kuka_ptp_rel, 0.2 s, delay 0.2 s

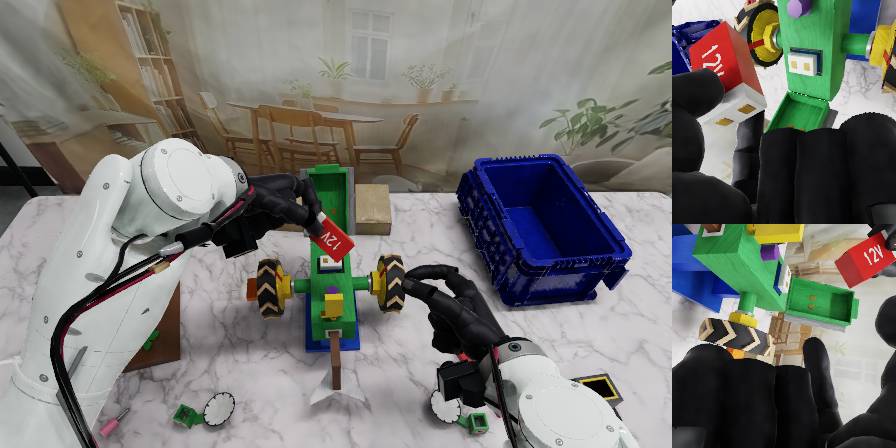R joints -116 -73 83 -129 6 30 -4, 403 -112 249, 49 84 23, -71 23 67, 46, tips -26 -126 202, -13 -181 197, -30 -137 94, -13 -136 82, 2 -128 80. L joints 61 -75 -69 -105 45 37 -65, 482 13 283, -27 -84 -48, 80 8 -59, 23, tips -31 151 185, -21 171 180, -29 139 86, -18 136 76, 1 130 70. Camera 86 -10 715, 68 0 -73, -1 -100 0

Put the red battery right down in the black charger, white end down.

R: GRIP(43.8)
L: PTP_REL {A1 0.63, A2 -0.85, A3 -0.08, A4 0.36, A5 -1.06, A6 -0.64, A7 -0.16}
L: GRIP(12.7)
